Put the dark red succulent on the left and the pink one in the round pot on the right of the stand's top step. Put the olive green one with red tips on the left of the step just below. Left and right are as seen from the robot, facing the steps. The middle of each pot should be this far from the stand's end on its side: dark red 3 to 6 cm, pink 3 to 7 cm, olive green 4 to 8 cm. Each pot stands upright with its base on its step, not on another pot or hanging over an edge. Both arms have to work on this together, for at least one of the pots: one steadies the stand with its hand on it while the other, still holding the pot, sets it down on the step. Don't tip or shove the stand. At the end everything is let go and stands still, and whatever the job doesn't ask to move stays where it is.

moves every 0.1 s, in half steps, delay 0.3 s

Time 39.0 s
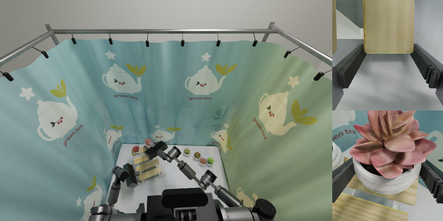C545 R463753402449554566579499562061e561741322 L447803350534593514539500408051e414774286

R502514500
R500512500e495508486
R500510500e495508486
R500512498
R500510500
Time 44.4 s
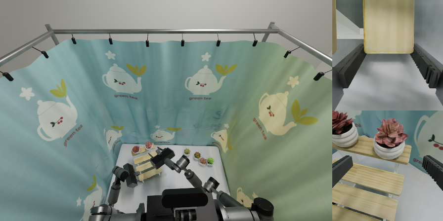C545 R476749385448554566579499562079e567752315 L447803350534593514539500408051e414774286

R512492507e498504492
R527484515500502502500e497506486
R545478524498504504500e495508482
R564478533e493508478
R582484540496506502500e493508474
R602496543494510502500e491508472
R622512544494510500500e492508468
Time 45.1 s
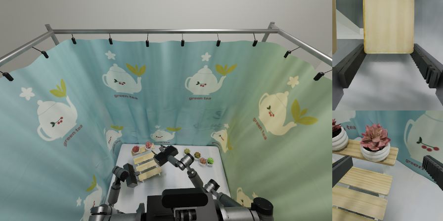C545 R484746390449554567579500561079e567753312 L447803350534593514539500408051e414774286

R640532543490512496500e492508468
R652554536488514493500e493506470
R659572522486514493500e496508468
R664588504482514491500e496508468
R659598486483514489500e495506470
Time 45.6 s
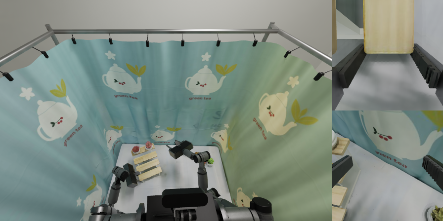C545 R515748401456558568584501554079e565755305 L447803350534593514539500408051e414774286

R650602471481512489500e497508470
R634600459481510489500e499506474
R615590452482510491500e499506476
R593574451484508493500e499504480
R566556459488504493500e499502488
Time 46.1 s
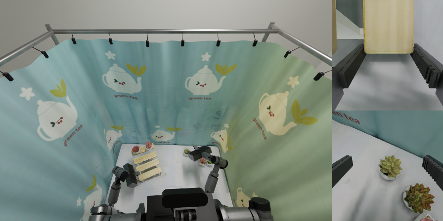C545 R557772400470572562590500544079e564757297 L447803350534593514539500408051e414774286

R535532476492502496500e498500492
R512512491e500500498
hold
hold
hold
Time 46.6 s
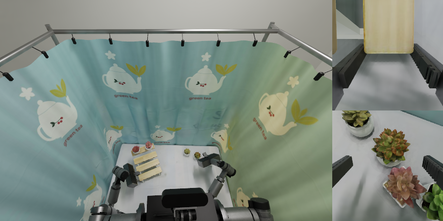C545 R575787390477580555592499539079e564758293 L447803350534593514539500408051e414774286

hold
R500510506500496502500
R502520510500492502500
R501524514500490500500
R499524514500490500500e532520506
R501524514500492500500e534520506
R503526512500492500500
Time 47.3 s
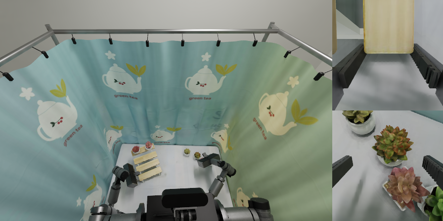C545 R574791391473580553590500544079e566760294 L447803350534593514539500408051e414774286

R501526512500490500500
R502520510500492500500
R499518512
R495516512
R494516510
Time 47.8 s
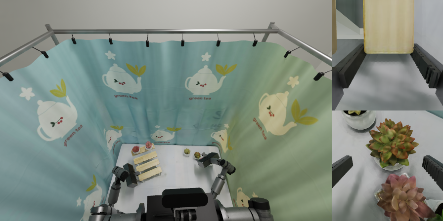C545 R574796394469580551586500551079e571763296 L447803350534593514539500408051e414774286

R494514510
R494514510
R496512508
R498510506
R496510506
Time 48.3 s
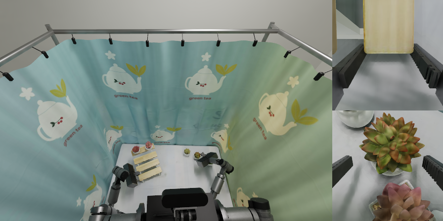C545 R573801397469580551585500552079e572763297 L447803350534593514539500408051e414774286

R496508506
R498508506
R498508504
R498506504
R498504504
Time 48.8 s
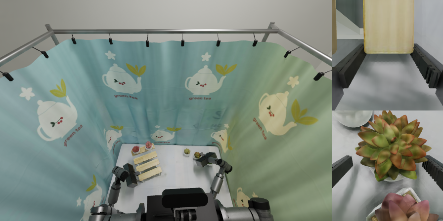C545 R572804398469580551585500552079e572763297 L447803350534593514539500408051e414774286

R498506504
R498506504
R498504502
R498502502
R498504504
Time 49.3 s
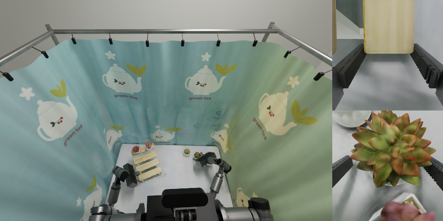C545 R572805399469580551585500552079e572763297 L447803350534593514539500408051e414774286

R500504504
R500504502
R498504502
R498504502
R498504502
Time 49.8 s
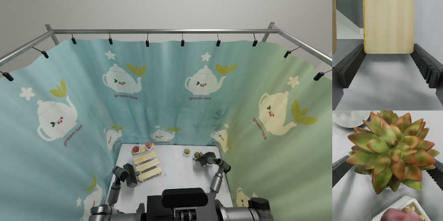C545 R571806400469580551585500552079e572763297 L447803350534593514539500408051e414774286

R498504502
R498504502
hold
hold
hold
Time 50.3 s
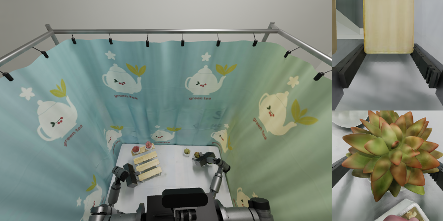C545 R571807400469580551585500552079e572763297 L447803350534593514539500408051e414774286

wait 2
R500500502500500500466
R500500500500500500466
R500500500500500500476
R500500500500500500488
R500500502500500500488
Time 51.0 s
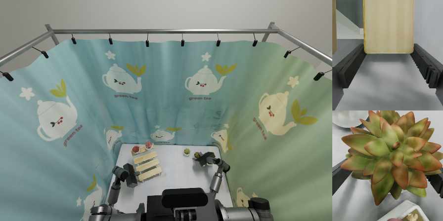C545 R570807400469580551585500552064e572763297 L447803350534593514539500408051e414774286

R500500500500500500488
R500488502
R498476502
R498472504
R498472504
R498472504
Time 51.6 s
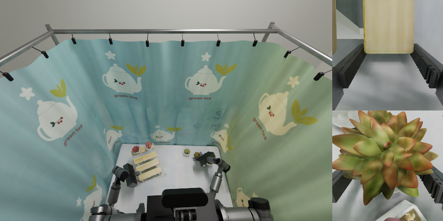C545 R571805401469580551586500552058e572762298 L447803350534593514540500408051e414774286

R496470504
R496470504
R498470504
R498480504
R494482502502496502490
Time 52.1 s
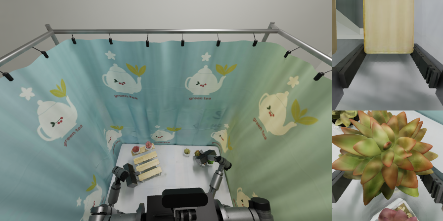C545 R571799402469581551586500552058e572761301 L447803350534593514540500408051e414774286

R490476500502492502490
R488472497502490502490
R488472497502492502490
R490474500502492502490
R490474500504490502490
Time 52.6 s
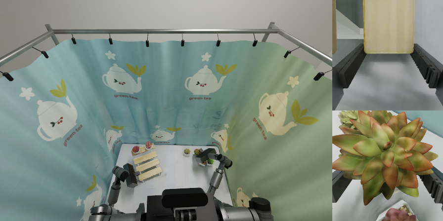C545 R568792402465579550583501555058e572760304 L447803350534593514540500408051e414774286

R490472500504490502490
R488472497502492502490
R492480500
R488484499502494500490
R482482497502490502490
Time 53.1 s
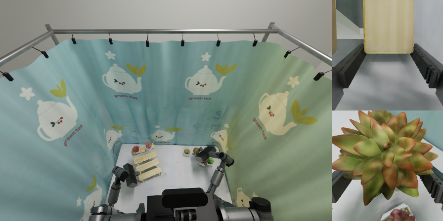C545 R565785401460578549578502562058e572759307 L447803350534593514540500408051e414774286

R480480497502490502490
R480480497502492502490
R480478497504492502490
R480478495504490502490
R480480495502490502490
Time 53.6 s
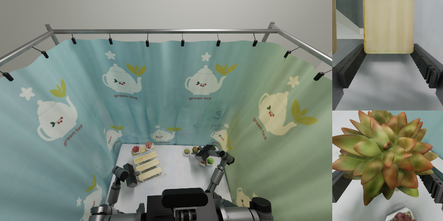C545 R562780401456576547574502567058e572757310 L447803350534593514540500408051e414774286

R480480497502492502490
R486486499502494502490
R486484497502494502490
R482480497502492502490
R480480497502490502490
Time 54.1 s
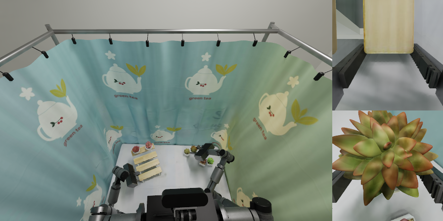C545 R558776400451575546569501572058e572756312 L447803350534593514540500408051e414774286

R480480497502490502490
R480478495502492502490
R478478497504492502490
R478480497502490502490
R480480495502490502490
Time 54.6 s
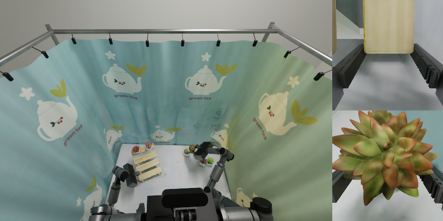C545 R552770399446573542563501578058e572754314 L447803350534593514540500408051e414774286

R486484497502494500490
R486486497
R482482497500498500490
R480480497502496502490
R480478497
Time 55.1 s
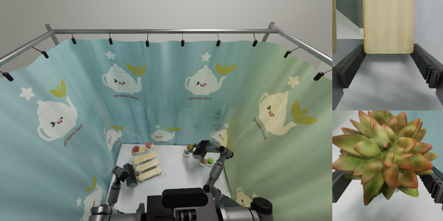C545 R548766398443572540558500581058e571752316 L447803350534593514540500408051e414774286

R480478495
R480480497500498500490
R480480497
R480478497500496500490
R484484497
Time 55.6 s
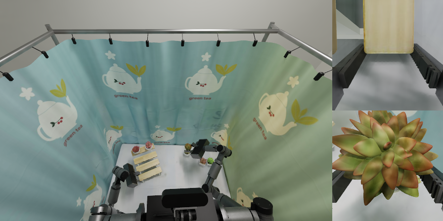C545 R543761397442571539556500583058e568750317 L447803350534593514540500408051e414774286

R494494498
Re508508498
Re508508500
hold
hold
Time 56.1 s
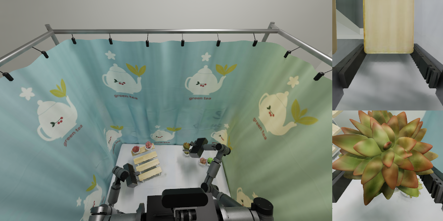C545 R539757396440571538554500584058e567748318 L447803350534593514540500408051e414774286

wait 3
R492496504e500500498
R470484507504498502490e498498500
R441468509508496502490e496496502
R411454510510494502490e494490508
R386446504510492502490e491486512
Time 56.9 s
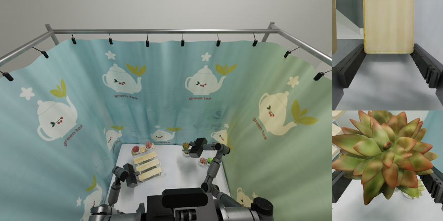C545 R537756396440570538554500584058e568748319 L447803350534593514540500408051e414774286

R366446495510490502490e491484514
R351452483508490502490e491482516
R341464466506490502490e491482516
R344480454504492502490e493482516
R352502447500494500490e493480518
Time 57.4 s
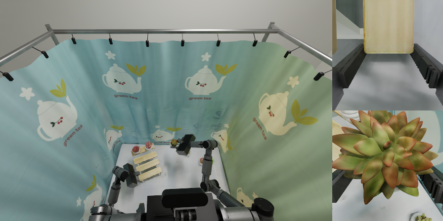C545 R505744396436566539548495587058e566745321 L447803350534593514540500408051e414774286

R367524445496496498490e495480518
R384542448496500498490e495480518
R406556457494504498490e497482516
R427566468494506496490e497480518
R449566481494510496490e499482516
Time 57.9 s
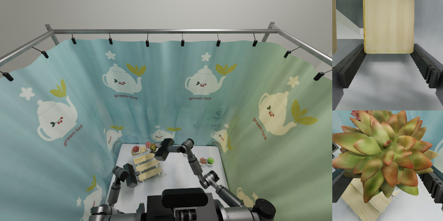C545 R468746383434566536545496589058e564740326 L447803350534593514540500408051e414774286

R466562494494510496490e499484514
R478552501496510496490e499486512
R488538505498508498490e500490508
R496522506e502496504
R498508502e502498502
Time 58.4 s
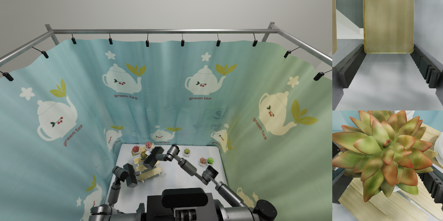C545 R456762379440570537552499585058e564736329 L447803350534593514540500408051e414774286

hold
hold
hold
hold
R498504504
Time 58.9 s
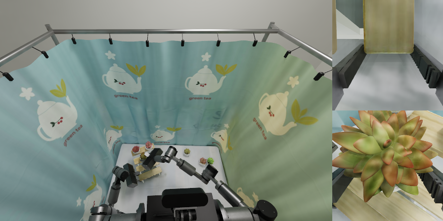C545 R454766379441571538554499584058e564735330 L447803350534593514540500408051e414774286

R496510506500502500490
R494510506
R492508504e483510475
R494508504e481514471
R494510500
R496508504
R496506504
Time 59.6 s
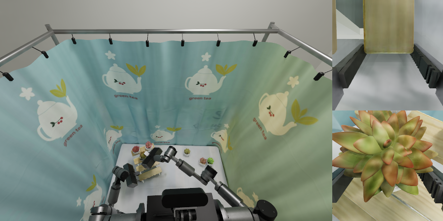C545 R453767381441571540555499584058e562735328 L447803350534593514540500408051e414774286

R496506504
R498506502e489506481
Re487508479
R498504496
R498504500
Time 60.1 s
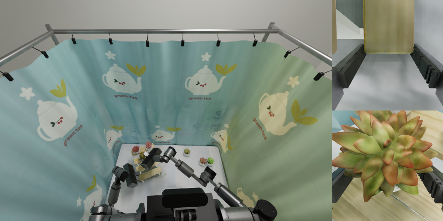C545 R453770383441571540555498584058e560736326 L447803350534593514540500408051e414774286

R500506500
R500506500
R500506500
Re493506486
R500504500e493506486
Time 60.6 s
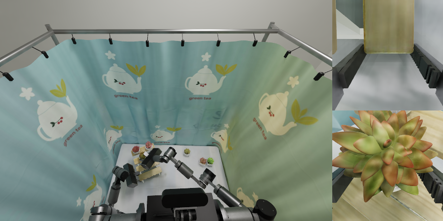C545 R452771382441571539555499584058e559737323 L447803350534593514540500408051e414774286

R500506498
R500506500
R500506500
R500504500
R500504500
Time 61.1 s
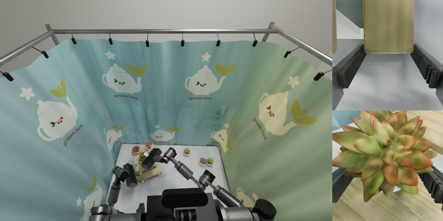C545 R452772382441571539555499584058e558738321 L447803350534593514540500408051e414774286

R500502500
hold
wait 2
R500500500500502500514
R500500500500502500510
hold
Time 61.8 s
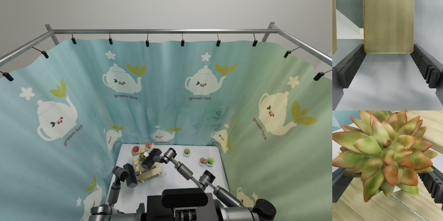C545 R452772382441570539555499584058e558739321 L447803350534593514540500408051e414774286

hold
hold
hold
hold
R506492494
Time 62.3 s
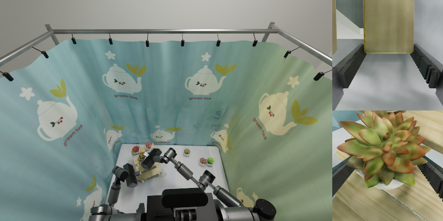C545 R452772382441571540555499583068e558739321 L447803350534593514540500408051e414774286

R514482491
R517480489
R518482491
R517482489
R517482489
R517482489
R518480491
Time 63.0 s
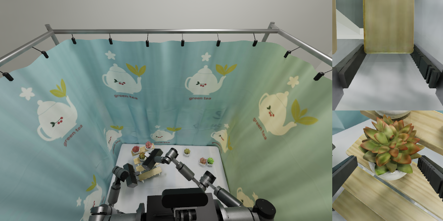C545 R455767379441570540555499584068e560741321 L447803350534593514540500408051e414774286

R512488493
R512488493e498508490
R516482491e498508490
R517480489
R517482489
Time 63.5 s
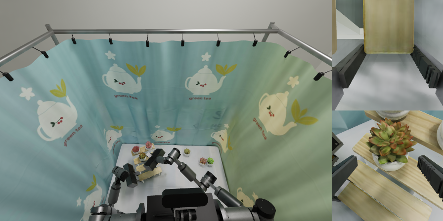C545 R459763376441570540555499584068e561742321 L447803350534593514540500408051e414774286

R517482489
R516480491
R517480489
R519480489
R512488493
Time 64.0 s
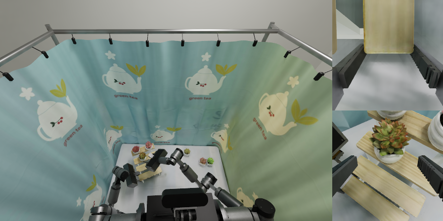C545 R463758373441570540555498584068e562744320 L447803350534593514540500408051e414774286

R504496498
hold
hold
hold
L500500500500500500522
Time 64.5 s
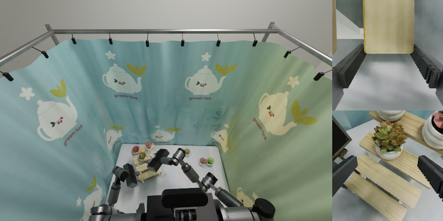C545 R466755372441570540555498584068e563744320 L447803350534593514540500408051e414774286

L500500502500500500522
L500500502500500500515
hold
hold
hold
hold
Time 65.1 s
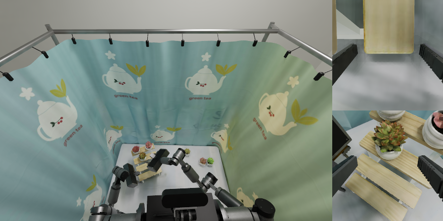C545 R466755372441570540555498584068e563744320 L447803350534593514540500408072e414774287

L496488498
L492478496
L490474496
L490474496
L490472498
L492474498
L492476498
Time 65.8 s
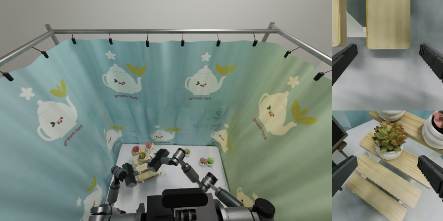C545 R466755372441570540555498584068e563744320 L445798350534593514540499408072e414773289

L490474498
L490472496
L490472496
L490474498
L492476498
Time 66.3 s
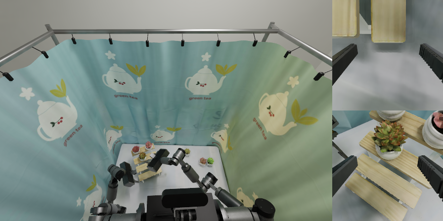C545 R466755372441570540555498584068e563744320 L443791349534593514540499408072e414771294

L496486498
L498496500
hold
hold
hold
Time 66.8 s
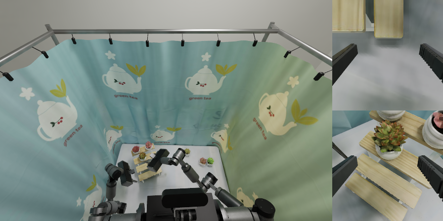C545 R466755372441570540555498584068e563744320 L441787348534593514540500408072e414770297

hold
hold
hold
hold
hold
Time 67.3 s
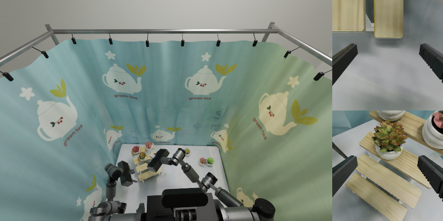C545 R466755372441570540555498584068e563744320 L441787348534593514540500408072e414770297

hold
hold
hold
hold
hold
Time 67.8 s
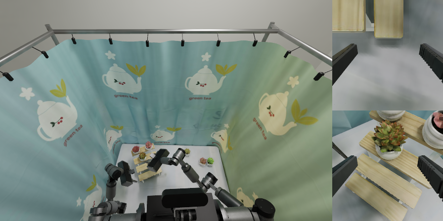C545 R466755372441570540555498584068e563744320 L441787348534593514540500408072e414770297

done
